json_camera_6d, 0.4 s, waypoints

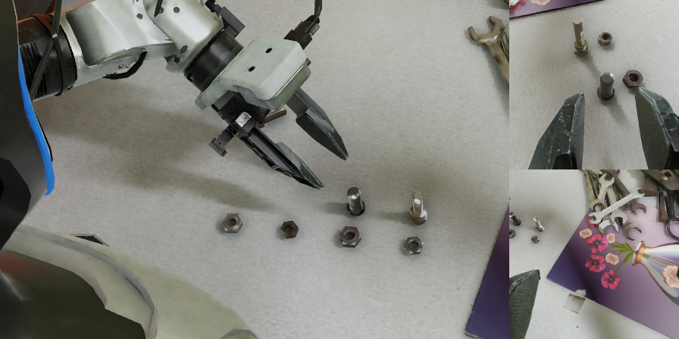R 222 73 508, 6 -42 91, 99 -10 -12, 82. L 56 -4 755, 73 68 10, -63 72 -28, 27. Camera 701, -17 -49 -85
{"right": {"position": [0.222, 0.073, 0.508], "rotation": [-0.140, -0.903, -0.406, 0.988, -0.101, -0.116], "gripper": 0.082}, "left": {"position": [0.056, -0.004, 0.755], "rotation": [0.258, -0.144, -0.955, -0.633, 0.722, -0.279], "gripper": 0.027}}

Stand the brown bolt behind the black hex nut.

{"right": {"position": [0.222, 0.073, 0.508], "rotation": [-0.140, -0.903, -0.406, 0.988, -0.101, -0.116], "gripper": 0.082}, "left": {"position": [0.042, -0.026, 0.760], "rotation": [0.623, -0.194, -0.757, -0.456, 0.696, -0.554], "gripper": 0.028}}
